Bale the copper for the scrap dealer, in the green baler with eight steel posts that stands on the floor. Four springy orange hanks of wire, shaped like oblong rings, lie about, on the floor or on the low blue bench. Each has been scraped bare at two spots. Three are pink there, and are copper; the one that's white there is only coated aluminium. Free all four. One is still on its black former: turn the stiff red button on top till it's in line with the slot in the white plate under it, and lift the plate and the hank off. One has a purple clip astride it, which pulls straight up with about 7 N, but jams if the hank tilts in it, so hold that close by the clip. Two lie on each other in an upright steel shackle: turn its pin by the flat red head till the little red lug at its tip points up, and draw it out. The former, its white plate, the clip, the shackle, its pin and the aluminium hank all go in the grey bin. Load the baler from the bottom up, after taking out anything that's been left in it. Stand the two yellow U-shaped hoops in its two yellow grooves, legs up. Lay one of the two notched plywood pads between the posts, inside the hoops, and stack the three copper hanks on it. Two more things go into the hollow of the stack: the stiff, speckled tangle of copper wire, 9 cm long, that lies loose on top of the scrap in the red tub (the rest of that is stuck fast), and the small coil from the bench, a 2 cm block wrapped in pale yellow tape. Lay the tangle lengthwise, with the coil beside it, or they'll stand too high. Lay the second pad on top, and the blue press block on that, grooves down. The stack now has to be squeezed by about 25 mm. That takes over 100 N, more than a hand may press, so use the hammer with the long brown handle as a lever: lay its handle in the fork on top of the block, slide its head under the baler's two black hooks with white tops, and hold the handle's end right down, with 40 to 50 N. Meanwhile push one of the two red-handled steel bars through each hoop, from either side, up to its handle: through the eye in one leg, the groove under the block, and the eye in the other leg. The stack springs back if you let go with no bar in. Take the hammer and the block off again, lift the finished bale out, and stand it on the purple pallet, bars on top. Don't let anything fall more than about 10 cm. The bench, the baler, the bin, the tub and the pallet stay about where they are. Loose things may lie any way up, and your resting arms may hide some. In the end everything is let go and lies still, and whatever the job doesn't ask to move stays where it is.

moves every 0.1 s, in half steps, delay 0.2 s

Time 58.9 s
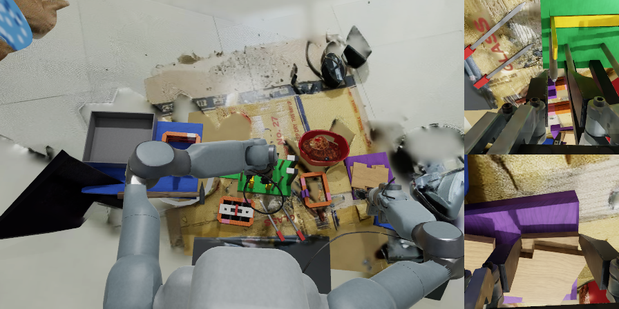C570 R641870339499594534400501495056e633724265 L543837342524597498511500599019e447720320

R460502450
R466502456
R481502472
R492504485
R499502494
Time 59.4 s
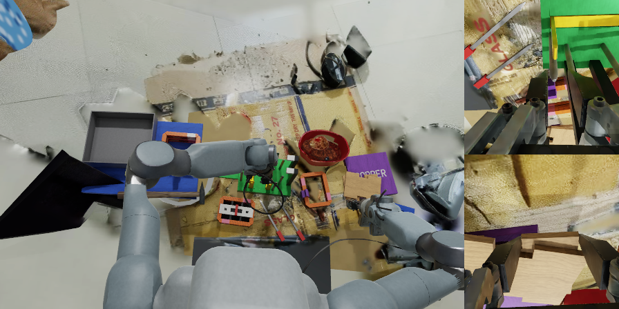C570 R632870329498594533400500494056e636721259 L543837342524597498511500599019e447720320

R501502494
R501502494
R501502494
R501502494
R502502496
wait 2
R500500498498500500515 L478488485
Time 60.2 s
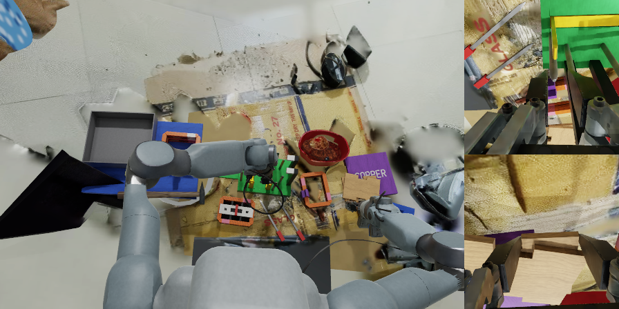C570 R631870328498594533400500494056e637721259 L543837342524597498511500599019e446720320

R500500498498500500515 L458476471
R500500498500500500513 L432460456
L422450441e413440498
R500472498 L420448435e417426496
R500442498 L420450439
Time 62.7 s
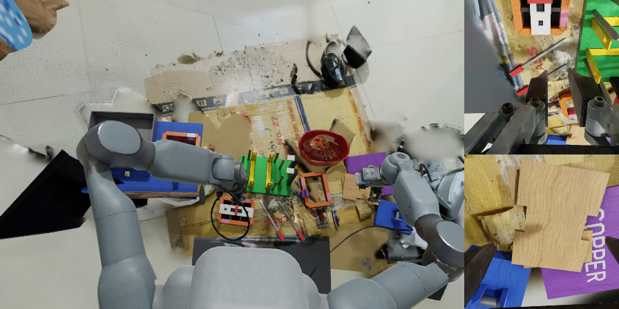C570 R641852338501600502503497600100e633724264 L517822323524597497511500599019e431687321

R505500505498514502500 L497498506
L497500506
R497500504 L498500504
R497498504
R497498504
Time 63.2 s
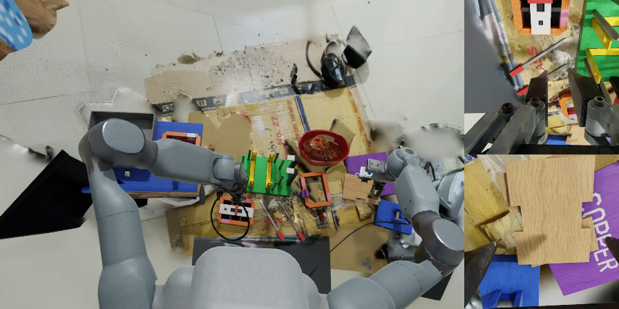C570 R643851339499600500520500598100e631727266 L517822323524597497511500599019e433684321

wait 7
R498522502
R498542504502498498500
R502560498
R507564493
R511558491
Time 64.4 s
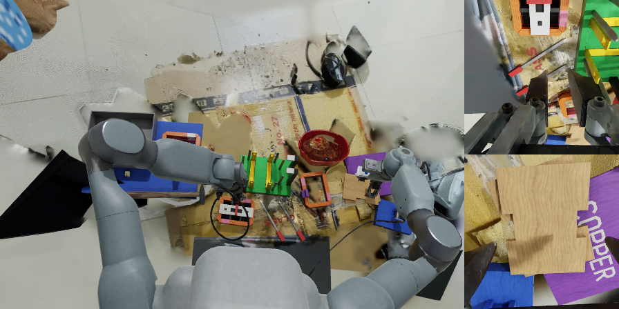C570 R641856342498600502519498598100e628730269 L516822324524597497511500599019e433684321

R511548491
R513532490
R511522493
R509516495
R507516493
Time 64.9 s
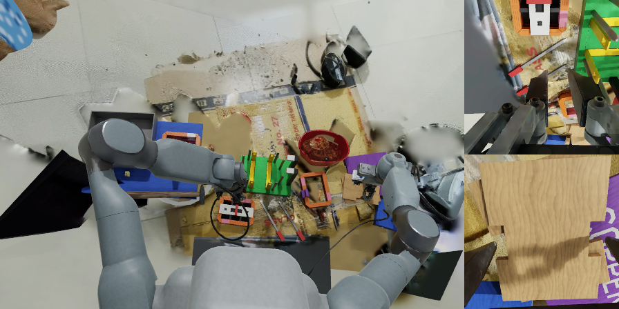C570 R641867342499600502519499598100e620737274 L516822324524597497511500599019e433684321

R505510493498500498460
R505506493498500498460
R505502495500500498460
R505502495500500498460
R505502495500500500460
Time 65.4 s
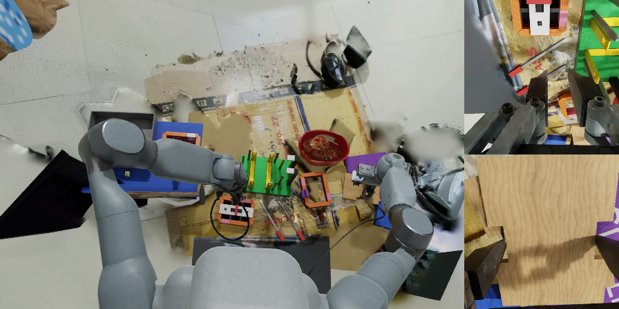C570 R642869341499600501519499598084e618739275 L516822324524597497511500599019e433684321

R505502493500500500460
R505502495
R503502496
R503502496
R503502496
R503502496
R503502496
R503502496
R503502496
R503502496
R503502496
R503502496
R503502496
R502502496
R502490496 L483500476
R503478496 L466500452
R500462502 L450500417
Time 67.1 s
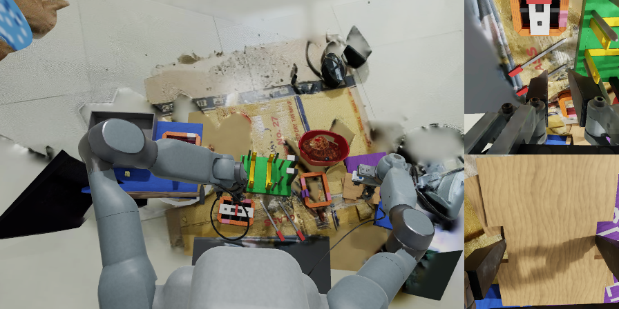C570 R642869341499600502519499598084e619738275 L516822324524597497511500599019e433684321

R493454509 L442500404e464484486
R475420511500500504490 L452500415e479482490
R463392507497502506490 L464500436
R439376511497504510490 L484498468
R421378510498506514490 L494498485
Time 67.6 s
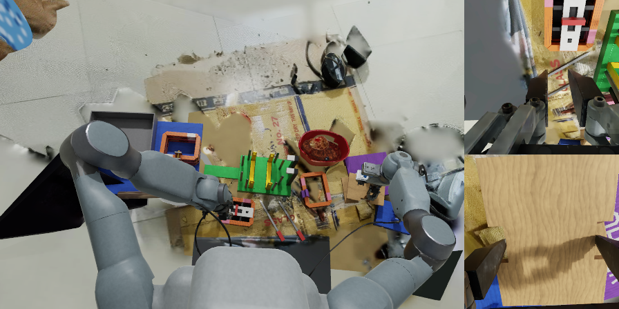C570 R642857338499600499522501598084e628730268 L504822307525597498511499599019e425682319

R414380506496506515490 Le517486504
R420380504495506513490 Le519486504
R410388507495506513490
R402396508497506512490 L500500496
R387414512497502512490 L502500496
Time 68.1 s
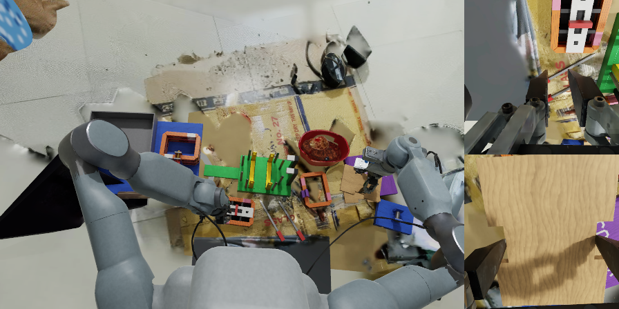C570 R625827337488599493529510595084e637718262 L503822305525597498511499599019e425680319

R379426513497500510490 L502500496
R367442516499500508490 L502500496
R363452518501498508490 L502500496e515492504
R363458516499498508490 Le515490504
R365456516499500506490
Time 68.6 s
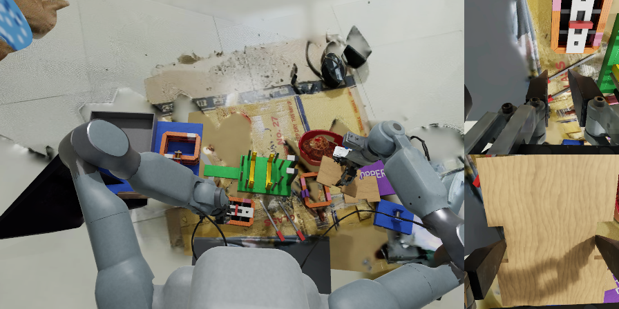C570 R600810338481598490533516593084e637714263 L503822305524597498511499599019e425680319

R365458518501498506490
R379464516e446320617
R376480521501494492490e414348623
R383494528505488487490e393390618
R394520539510482483490
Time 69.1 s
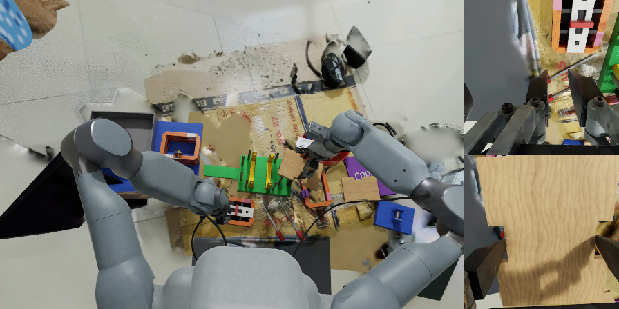C570 R564801342472595489532520593084e630697281 L503822305524597498511500599019e427678319

R397540545512482482490
R412570541512482482490e373506582
R439596542512480480490e377530567
R486616532510484481490
R513620525508488485490
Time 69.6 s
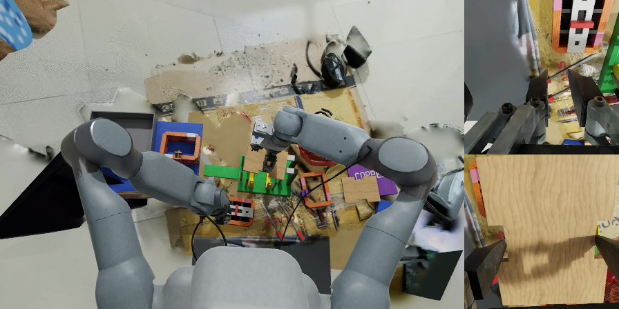C570 R534809352485599495520508598084e600684308 L503822305524597498511500599019e427678319

R528594515507494489490
R517566510505496493490
R507528509e479506507
R502508504e485492506
R503494510
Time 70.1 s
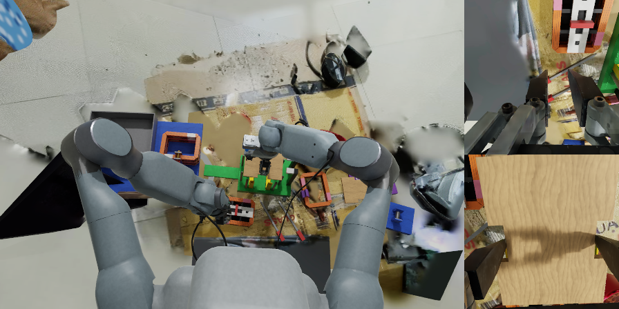C570 R535835356498600500511500599084e586698314 L503822305524597498511500599019e427678319

R501494508
R499496506
R498496504
R498496504
R498496504
R498496504
R498496502
R498496502
R498496502
R498498502
R498498502
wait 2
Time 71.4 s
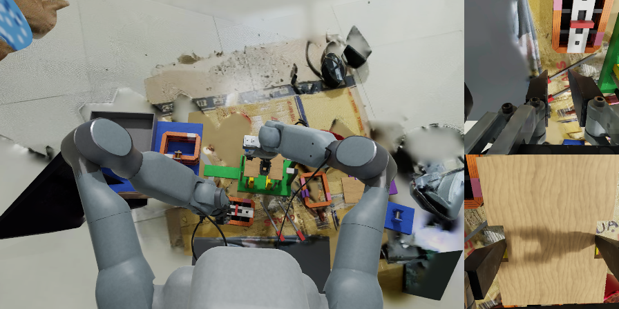C570 R535835357498600501510499599084e584698315 L503822305524597498511500599019e427678319

hold
R498512502
R498524500500500502490
R500536498
R504542498
R502554500
R502566500e472548499
R502574500
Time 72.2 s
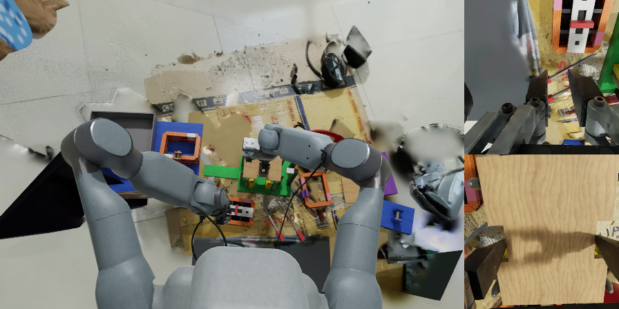C570 R535843357497600501510499599084e581703315 L503822305524597498511500599019e427678319

R502576502
R502576500
R502574500
R502558500
R502544502e490550483
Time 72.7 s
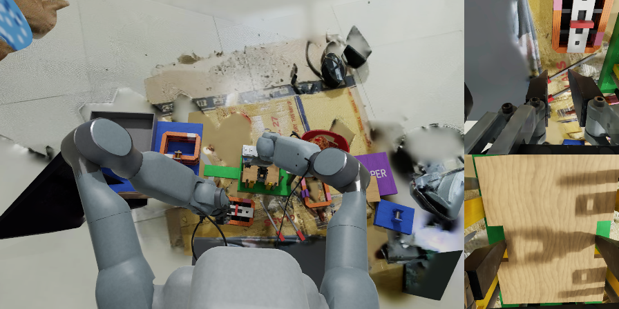C570 R535861357497600501510499600084e574717313 L503822305524597498511500599019e427678319

R502528504e498538486
R500520500
R502510502
R498504500
hold
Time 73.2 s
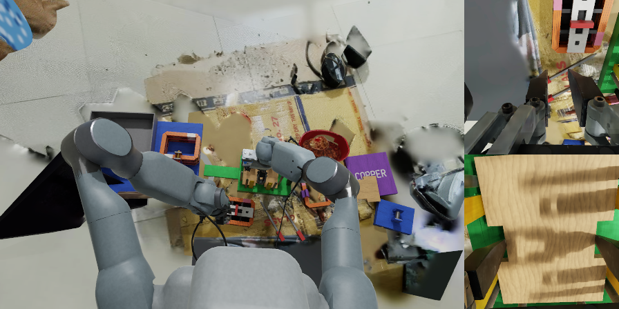C570 R535869357497600501510499599084e571726310 L503822305524597498511500599019e427678319

hold
R498502500500500500515 L502508502500488500513
R500500500500500500515 L503516506500474500513
R500500500500500500513 L504526503500460500509
L507532507500452500500
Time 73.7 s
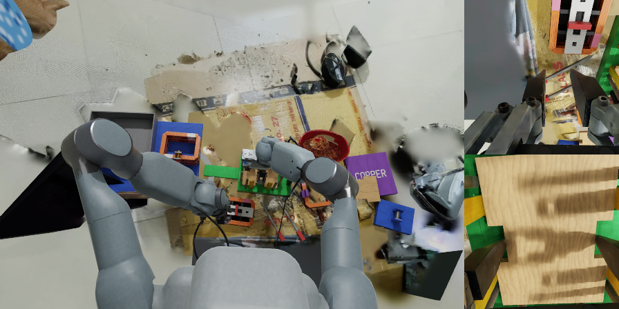C570 R535870357498600501510499599085e571727310 L503822305524597499507499600023e427679319

R500478500 L509534505498450498500
R500456500 L511534509500450498500
R500428502e548450510 L509536509500450500500
R498412498e556440509 L509534507498448498500
R491390479499500512460 L509534511500448498500
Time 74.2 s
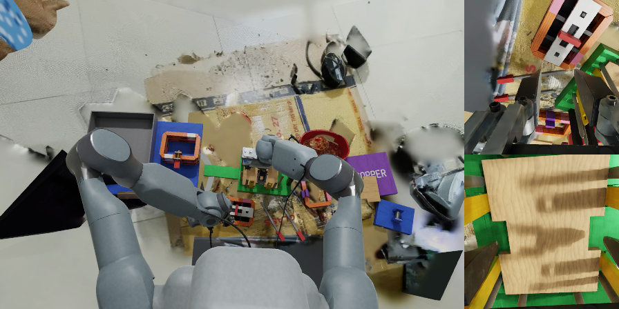C570 R535866357498600501510499599098e573723311 L504830308523597510465499594031e423695319

R490376463501498522460 L507536511500448500500
R498374446502500530468 L509536509500450500500
R488378433502498536488 L511534511500450498500
R490400413503498546500 L509534509500448498500
R488420403506500554500 L507536509500448500500
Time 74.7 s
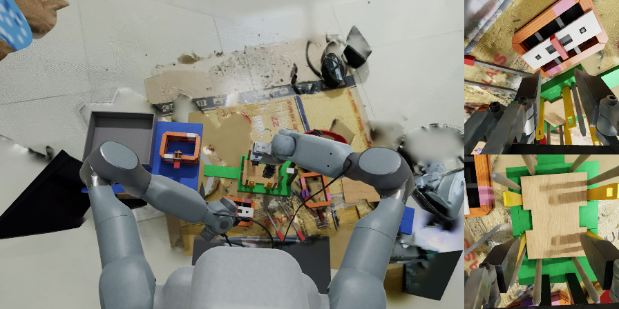C570 R536839353485599503511499599059e597704309 L505838310516597519425499566031e424712317

R497480394504500554500 L509536509500450500500
R493528394505500556500 L509534511500452500500e511566476
R504582399500502548500 L505526509500464500500e506552479
R512612414499502540500 L504520503500474498500
R512624434502502532500e486614469 L502510504500486498500
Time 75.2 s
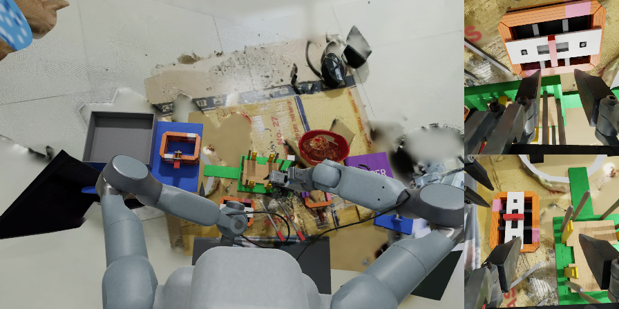C570 R534828329437577509512497599057e627705284 L507847313505597525403499523031e428728312

R517630444501504526500e472622471 L500504500
R512598464500504518500
R513574476499502510500
R507534495501502506500
R508516497e498516486
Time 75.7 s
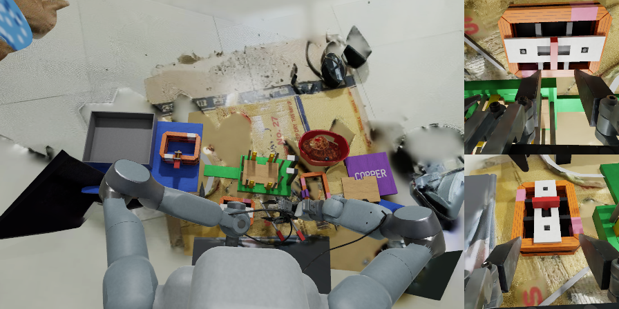C570 R534853314419558510513500599057e623729277 L508849313504597525401500515031e428732311

R504502502e505506489
hold
hold
hold
R486514502 L503520508
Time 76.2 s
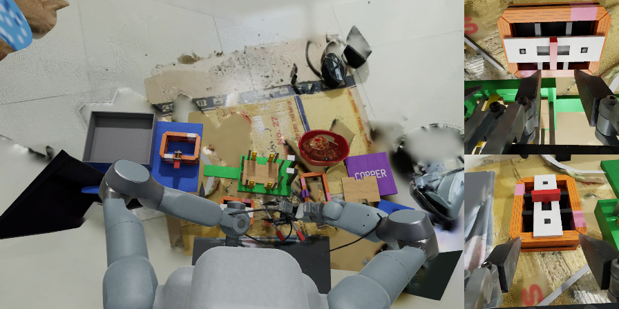C570 R535857314418556511513500599057e621734276 L507849313504597525401500514031e429732310

R470526504 L506540513
R452532504 L504556516
R452536506 L502562516
R459532507e471542491 L498554514
R466526506e478538486 L498546514
R479518507 L499532508e506524485
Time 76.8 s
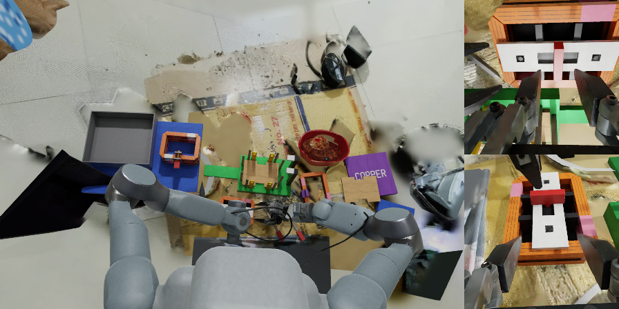C570 R527863314418556511513500599057e615739278 L509859316504597525401501514031e432736309

R484512504 L500520504e502520486
R490508503 L500514502
R490506501 L500512504
R492504501500500500460 L504506502500502500469
R496502500500500500460e499506492 L504502500500502500469
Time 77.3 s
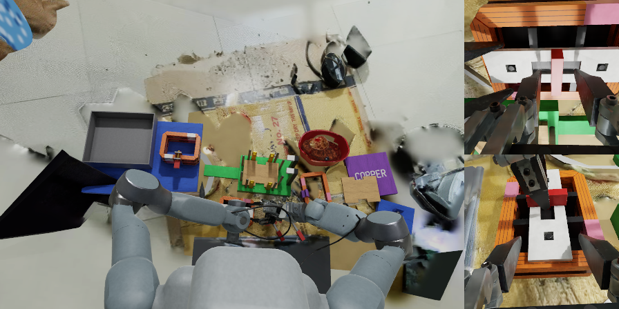C570 R521868315418556511513500599057e611745277 L508867318503597525401500514031e433741306

R498500500500500500460e501506492 L502500500500500500480
R500500500500500500461 L502500500500500500491
R500500500500500500461 L502500500500500500491
R500500500500500500461 L502500500500500500491
hold
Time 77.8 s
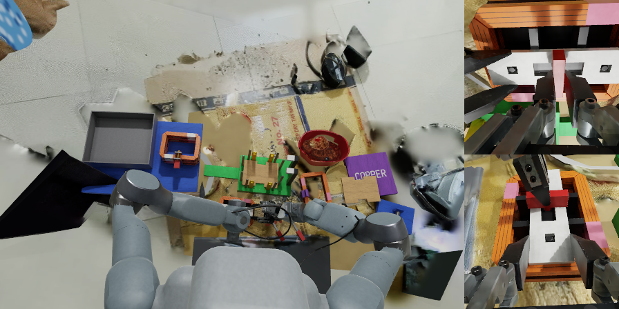C570 R520868316418556511513499599040e611746276 L508867318503597525401500514010e433741307

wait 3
L502500500500522500491
L502500500500542500491
L500500498500548500491
L500500498500548500491
L500500498500548500491
L500500498500548500491e489476509
L498500498500548500491e489478509
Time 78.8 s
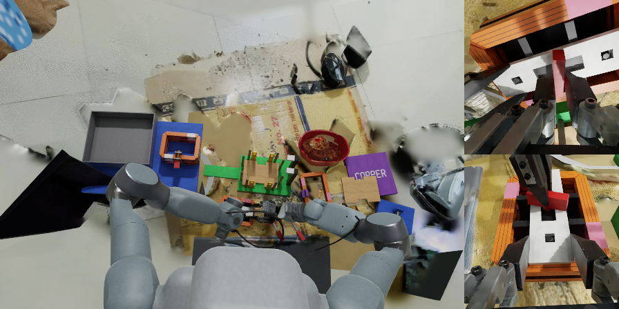C570 R521868316418556512513499599040e611746276 L509867319512597522413499549010e433735310

L500500498498548500491
L500500498498548500491
L498500498500548500491
L498500498500548500491
L500500498500548500491e509478511
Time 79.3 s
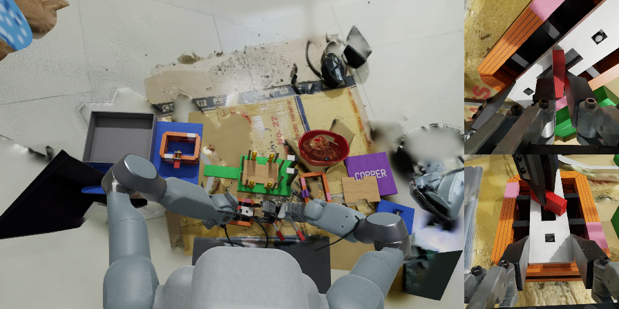C570 R521868316418556512513499599040e611746276 L509867319520597515439500579010e432728314

L500500498500548502491e509480509
L500500498500546500491
L500500498500546500491
L498500498500548500491
L498500498500548502491
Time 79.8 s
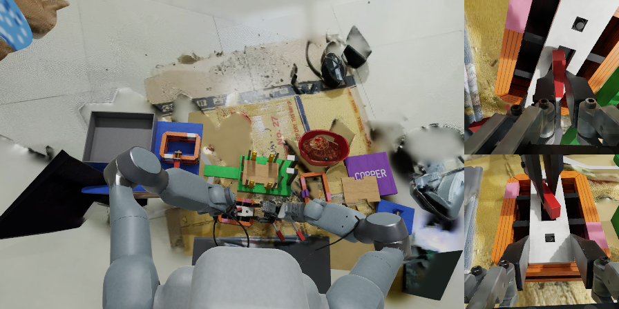C570 R521868316418556512513499599040e611746276 L509867319525597505484499599010e436721318

L500500498500548502491e517490506
L500500498498528500491e500500500
hold
hold
hold
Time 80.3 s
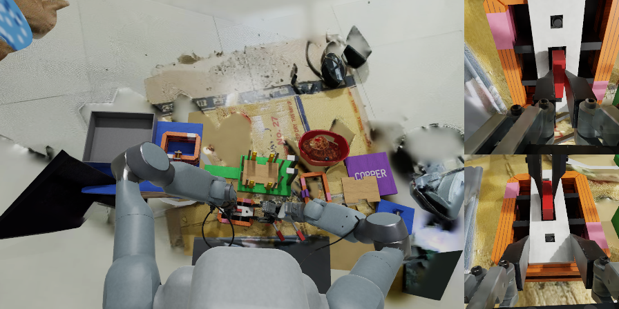C570 R520868316418556511513499599040e611746276 L509867319524597496518500598010e442717320

hold
L500498498500500500540
L500498498500500500540
L500500498500500500540
L498500502500500500525e479512492
L496500502502500500512e479512492
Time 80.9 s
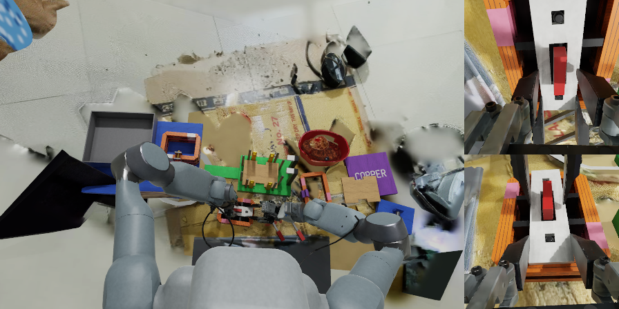C570 R520868316418556511513499599040e611746276 L510867318525597495518500598042e441717320

L496500502500498502505
L498504500500498502500
L500508502500496500500
Re505506487 L497512504
Re504506485 L495512505500496502500e483520490
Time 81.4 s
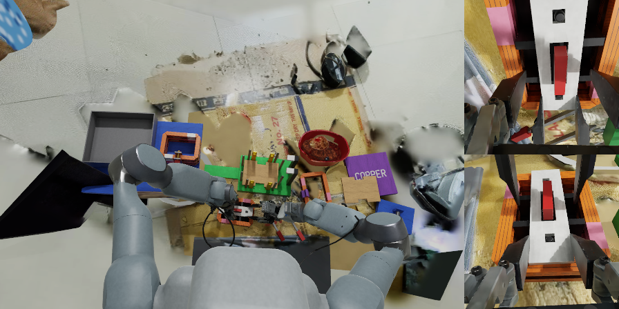C570 R520868316418556511513499599040e611746276 L510868318525597496517500599060e439719319

R502500502500500500517 L495506505502496502460e483516490
R502500502500500500517 L498502502500498500460
R502500502500500500515 L498500502500500500460
R502500504500502500505 L498500502500500500462
R503500506 L496498502500500500462
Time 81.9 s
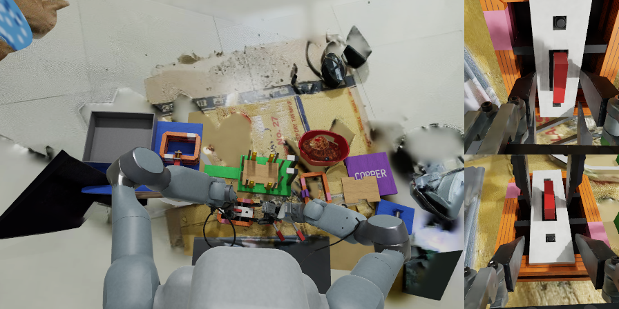C570 R520868315418556511513499599053e611747274 L510869318525597496515500599039e437722317

R503500506 L496500502500500502462
R503500506 L496500502
R503500506 L496500502
R502500504 L496500502
L496500502
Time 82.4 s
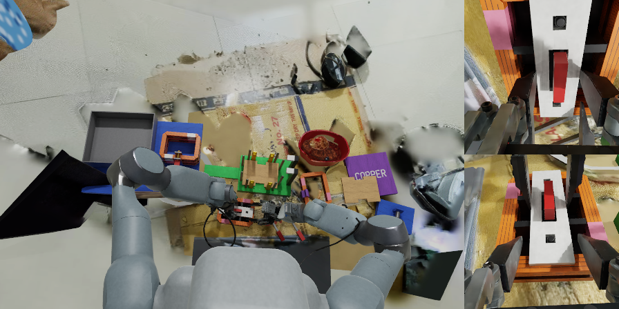C570 R520868315418556511513500599055e611747274 L510869318525597496515500599039e437722317

L496498502
L496498502
L498500502
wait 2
R514490498
R528480497
R544470495 L498484502
R547462492 L498468502e474486499
R545464491 L500450502e466476500
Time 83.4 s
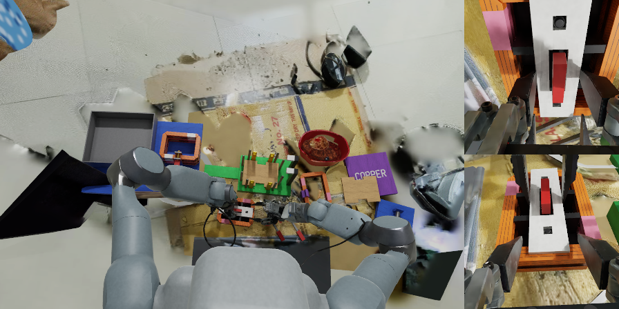C570 R524867315418556512514500599055e614745273 L510869319524597496515500599039e437722317

R537468492e535478472 L502442498
R517482492e519494476 L493416505
R502494498 L481396510
R494498497 L466386520
R496500497 L454388522502500498490
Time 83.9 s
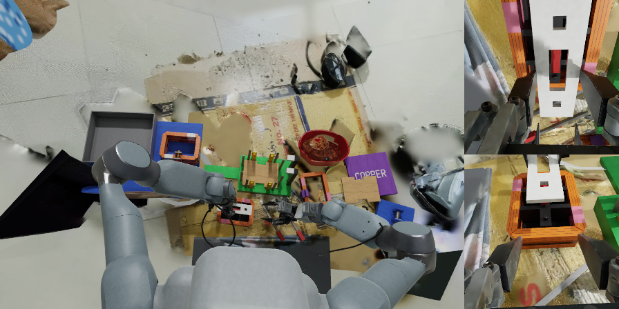C570 R535859314418556512514499599055e623739268 L508857319524597496515501599039e430714318

R496500497 L443392527
R498500496 L439394527500498500490
L430406537
L419418546e445416460
L406440554502496500490e449434458
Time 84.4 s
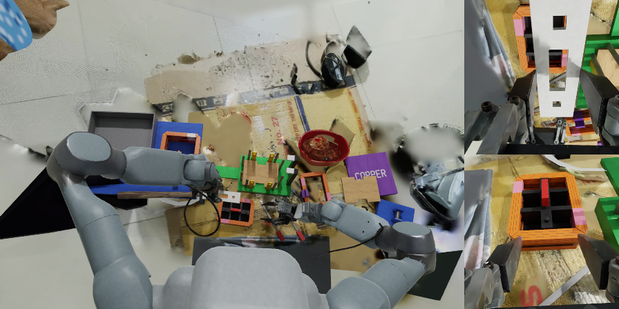C570 R534859314418556512514499599055e623739268 L494827326524597496514501599039e412689313

L399456562
Re501508488 L391472567502496500490
Re501508488 L392478571502494500490
L390484572502494502490
L390484574502494502490
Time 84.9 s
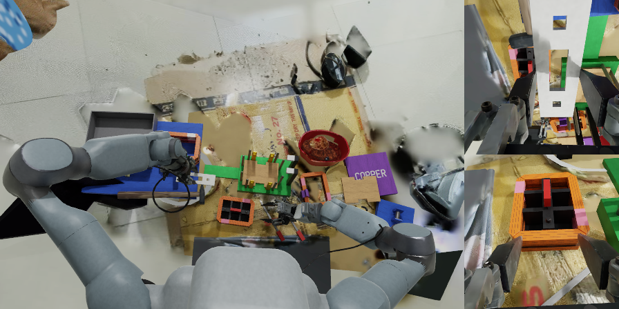C570 R533859314418556511513499599055e623740267 L470814340526597496512500599039e400676303

L388486574502494502490
L386488576502494502490
L386502572502494502490
L383514568502494502490
L380534555500494502490
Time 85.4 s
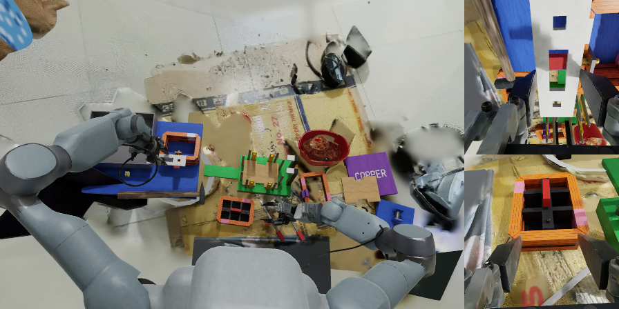C570 R534859314418556512514499599055e623740266 L443811357526597498509500600039e395676299

L379544553500494502490
Re501506490 L387550546
Re501508488 L395550545e512572517
L417540534e509562511
L439528525502496502490
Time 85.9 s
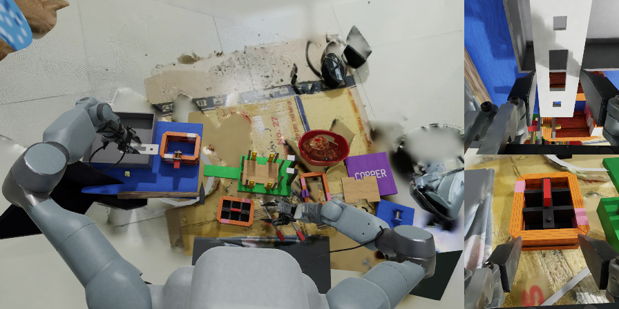C570 R534859314418556511513499599055e623740266 L418819368526597498507501600040e396685302

L472512517
L489504507
hold
hold
hold
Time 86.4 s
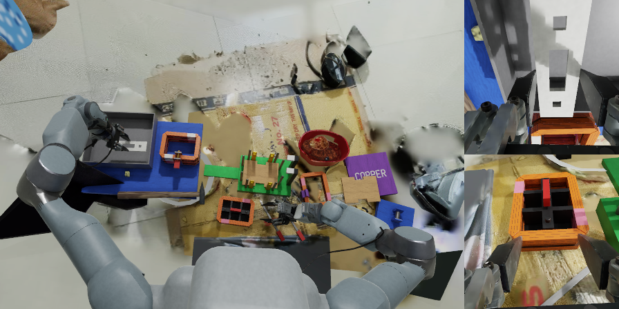C570 R534859314418556512514499599055e623741265 L405825374525597499505500600040e398696304

hold
L500524500
L500546502
L500564498498500498490
L498566502
L494552501
L494536501
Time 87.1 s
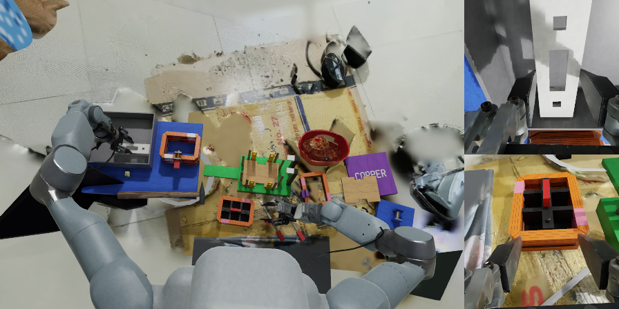C570 R534859314418556512514499599055e623741265 L407834374527596498505500600040e401703306

L495522505
L496516502
L498508500
hold
hold
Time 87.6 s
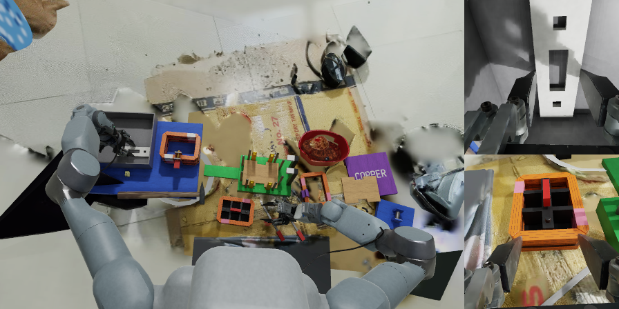C570 R534859314418556512514499599055e623741265 L406842374526596498505500600040e405712307

hold
R474494487498500486483 L500500500500500500516
R451488474497500474483 L498500500500500500516
R411466464496496466488 L498500500500500500513
R399462462493496457500
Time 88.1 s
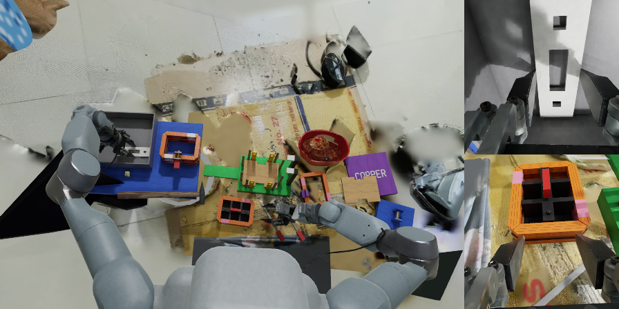C570 R533860312424564512515499599046e624740266 L406842374526596498505500600045e405711307

R401452482493496457500 L500470500
R413452498495496456500e445518565 L500440500
R441458531497498454500e425514581 L500432504
R452460550495498454500 L504446500
R478464585496498452500 L505472495
